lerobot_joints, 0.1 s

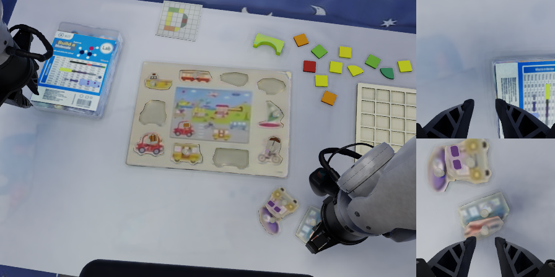R joints 43 -72 -88 -139 127 7 -13, 186 -207 55, -5 3 -100, 67 -74 -5, 24. L joints -46 -60 92 -99 129 3 37, 379 333 104, 0 0 -100, 98 -18 0, 24. Camera 81 -4 794, 33 2 -94, 7 -100 0
{"right_j1.pos": 43.1, "right_j2.pos": -72.0, "right_j3.pos": -87.8, "right_j4.pos": -139.3, "right_j5.pos": 127.2, "right_j6.pos": 6.6, "right_j7.pos": -12.9, "right_grip.pos": 29, "left_j1.pos": -45.8, "left_j2.pos": -60.0, "left_j3.pos": 92.1, "left_j4.pos": -98.5, "left_j5.pos": 128.9, "left_j6.pos": 3.3, "left_j7.pos": 36.8, "left_grip.pos": 29}

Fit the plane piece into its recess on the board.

{"right_j1.pos": 43.4, "right_j2.pos": -72.1, "right_j3.pos": -88.3, "right_j4.pos": -139.8, "right_j5.pos": 127.0, "right_j6.pos": 6.3, "right_j7.pos": -13.0, "right_grip.pos": 29, "left_j1.pos": -45.8, "left_j2.pos": -60.0, "left_j3.pos": 92.1, "left_j4.pos": -98.5, "left_j5.pos": 128.9, "left_j6.pos": 3.3, "left_j7.pos": 36.8, "left_grip.pos": 29}
